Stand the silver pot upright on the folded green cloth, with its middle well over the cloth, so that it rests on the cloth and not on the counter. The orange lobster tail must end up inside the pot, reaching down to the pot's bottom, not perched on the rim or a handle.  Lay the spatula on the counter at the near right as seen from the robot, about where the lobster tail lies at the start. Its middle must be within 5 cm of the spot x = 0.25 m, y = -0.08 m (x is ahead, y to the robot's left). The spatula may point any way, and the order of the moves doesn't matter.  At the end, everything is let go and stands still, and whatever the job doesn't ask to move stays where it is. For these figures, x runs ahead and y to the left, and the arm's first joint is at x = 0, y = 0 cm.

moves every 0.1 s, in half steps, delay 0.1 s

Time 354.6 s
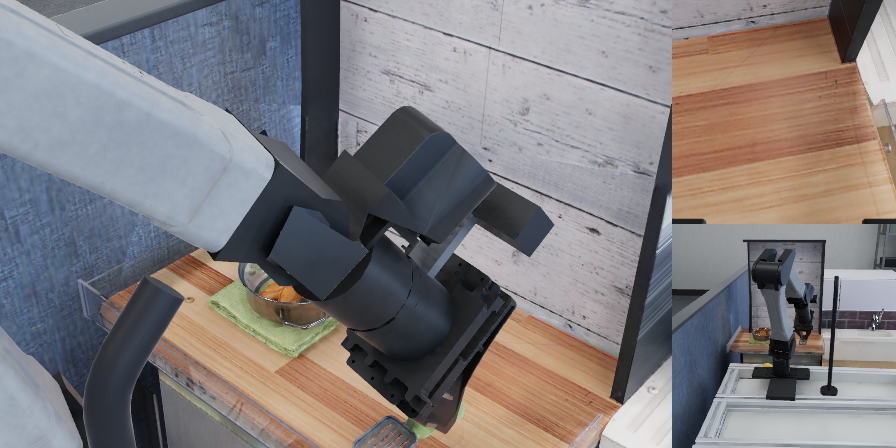C534 R520625369550579534557499418018

R499510498
R498512501
R498516501
R497518500
R497512500
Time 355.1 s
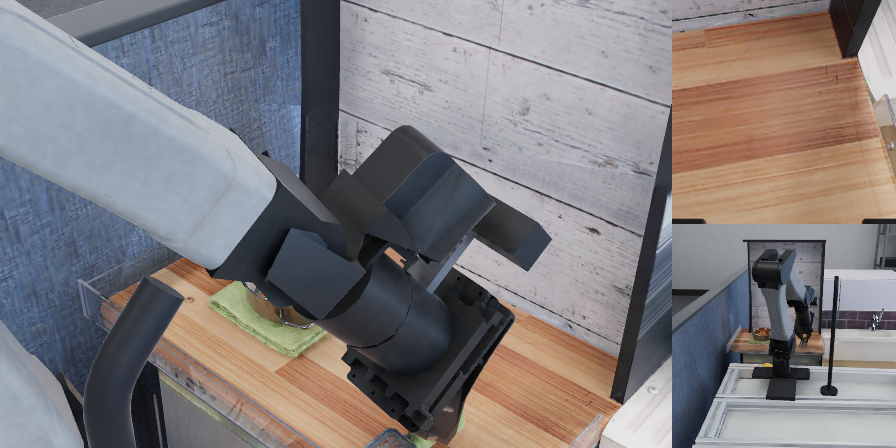C534 R520628369551579535558498419018

R498504501
hold
hold
R501498502500500500529
R501498502501500502529
R501498502500500500525
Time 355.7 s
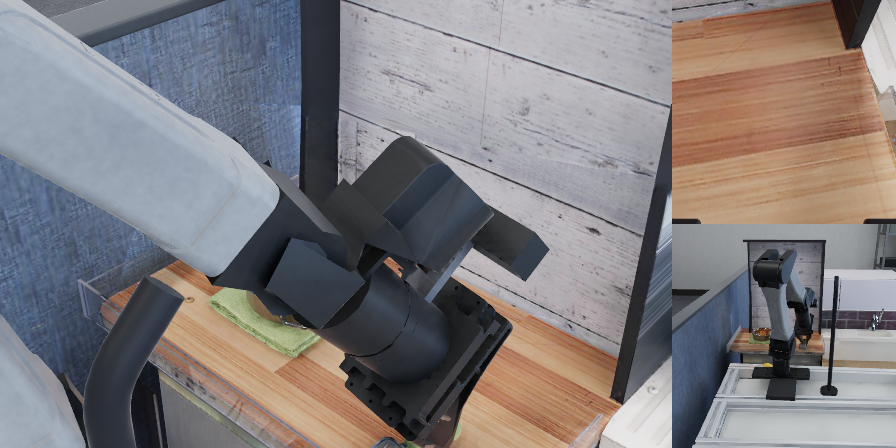C534 R520629368550580534558499419030

R501496502
R501496502
R501496502
R501496502
R501496502
R518468509504500492500
R534438516509500485500
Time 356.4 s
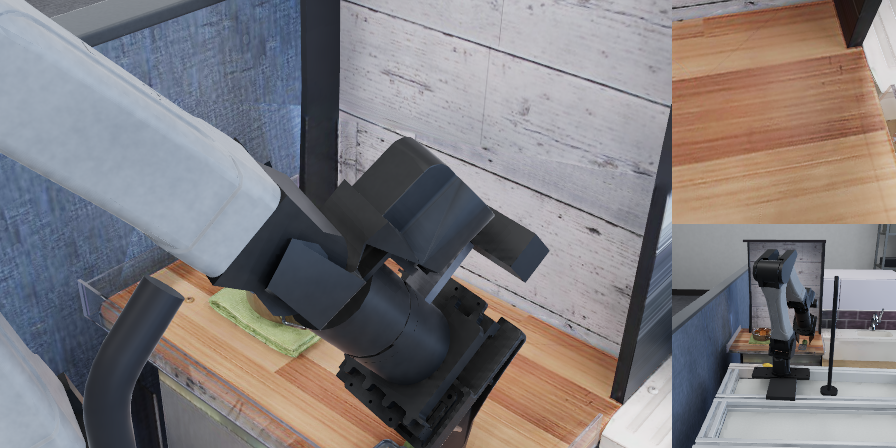C534 R520629368550580534558499419046

R531424516509500485500
R526420513507500487500
R498420494498500501500
R475416479489500514500
R475410476487500513500
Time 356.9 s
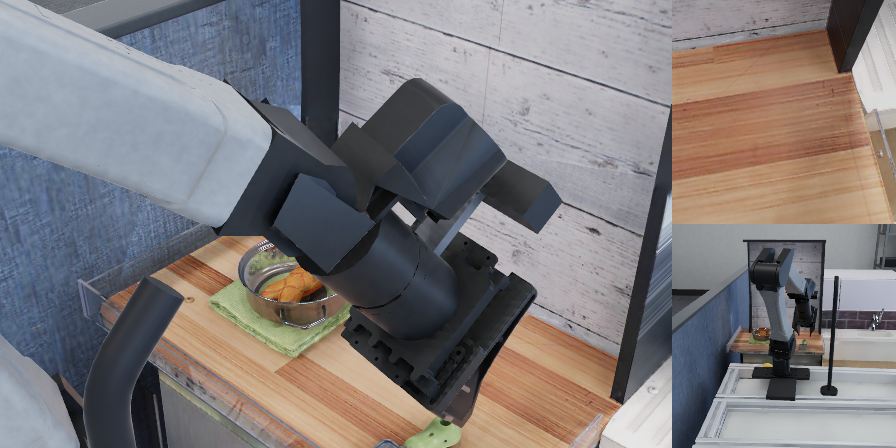C534 R519619368547582533558499419046

R484408477489500506500
R488440479490502503500
R493470482493502501500
R496488485493502501500
R494492487494502502500
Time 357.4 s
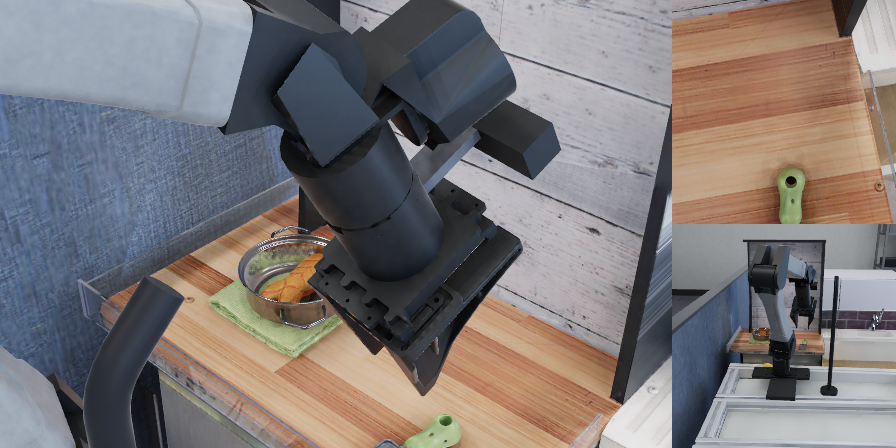C534 R512609364536589527559500419046

R497492487494502502500
R497492487494500502500
R497492487494500502500
R501492489
R508492494
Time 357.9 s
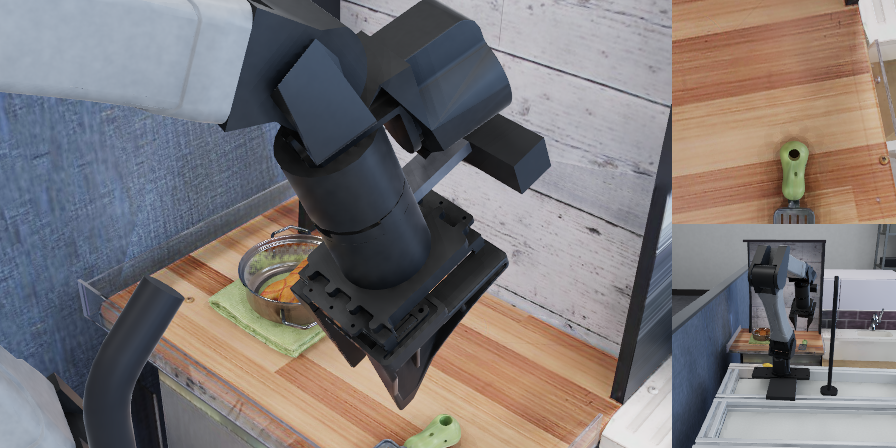C534 R509610362531592524559501419046

R511490494
R509490495
R509490495
R509490495
R509492495
R505496496
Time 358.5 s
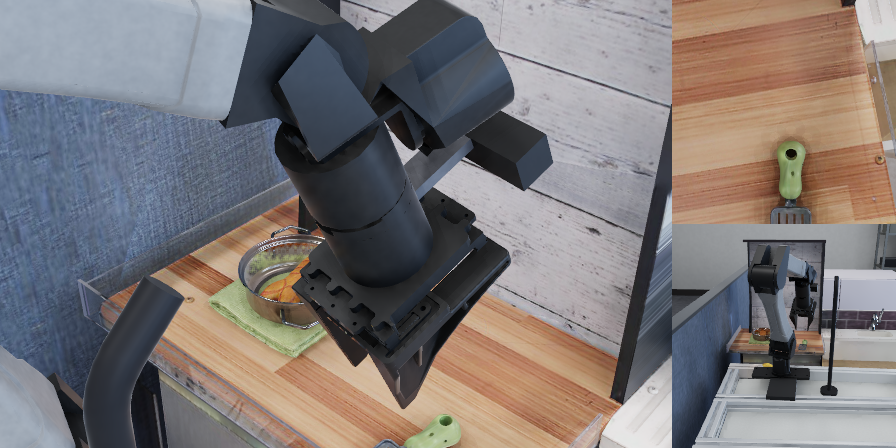C534 R510609362532592523559500419046

hold
hold
hold
hold
hold
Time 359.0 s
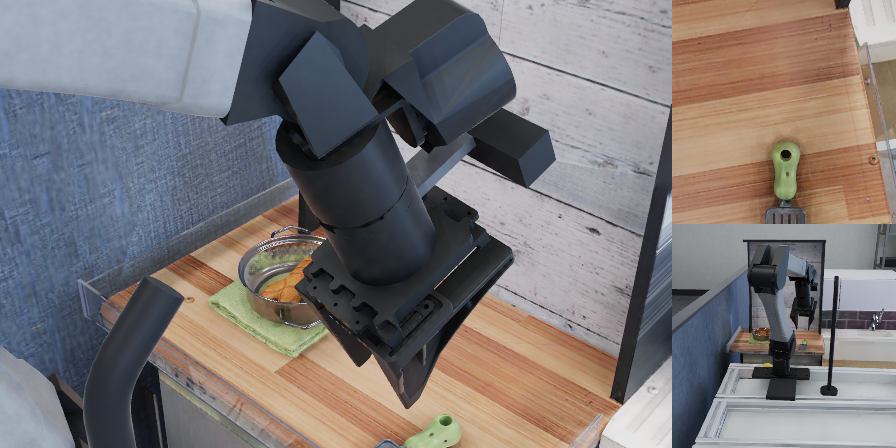C534 R510609361533592523559499419046

hold
hold
hold
hold
hold
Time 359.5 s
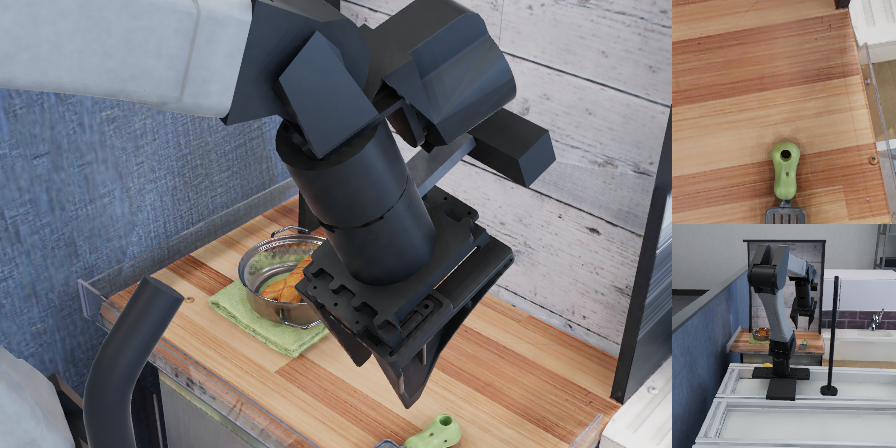C534 R510609361533592523559499419046

hold
hold
hold
hold
hold
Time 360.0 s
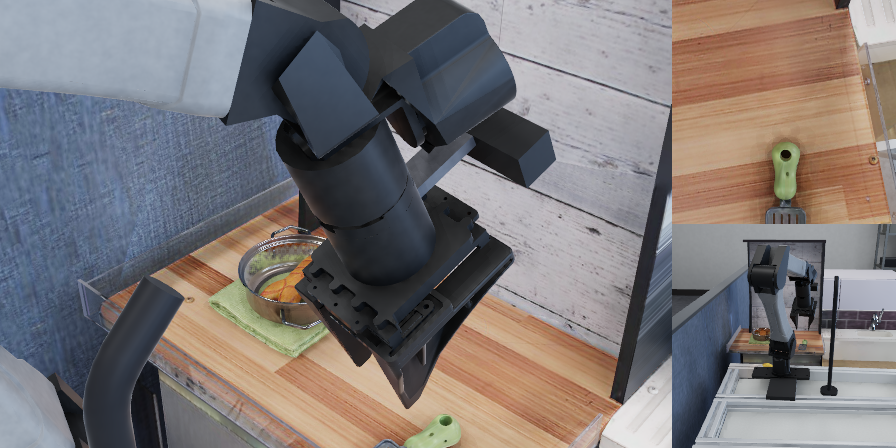C534 R510609361533592523559499419046

done
